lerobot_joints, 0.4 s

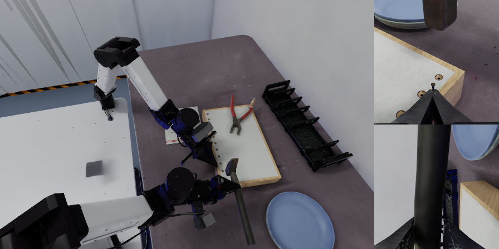R joints 20 79 24 44 24 99, 382 -232 150, 98 -7 -20, -19 9 -98, 21. L joints -47 119 64 33 9 5, 364 -123 78, 50 -78 -38, -84 -55 0, 0. Camera 209 -374 719, 13 55 -82, 97 -23 0
{"right_j1.pos": 20.2, "right_j2.pos": 79.3, "right_j3.pos": 23.8, "right_j4.pos": 44.4, "right_j5.pos": 24.5, "right_j6.pos": 98.7, "right_grip.pos": 24, "left_j1.pos": -46.8, "left_j2.pos": 119.1, "left_j3.pos": 63.9, "left_j4.pos": 33.3, "left_j5.pos": 9.3, "left_j6.pos": 4.9, "left_grip.pos": 0}

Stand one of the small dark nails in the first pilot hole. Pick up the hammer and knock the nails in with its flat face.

{"right_j1.pos": 19.9, "right_j2.pos": 80.6, "right_j3.pos": 23.3, "right_j4.pos": 46.2, "right_j5.pos": 24.2, "right_j6.pos": 98.7, "right_grip.pos": 0, "left_j1.pos": -47.5, "left_j2.pos": 121.7, "left_j3.pos": 67.5, "left_j4.pos": 32.6, "left_j5.pos": 8.9, "left_j6.pos": 4.8, "left_grip.pos": 0}
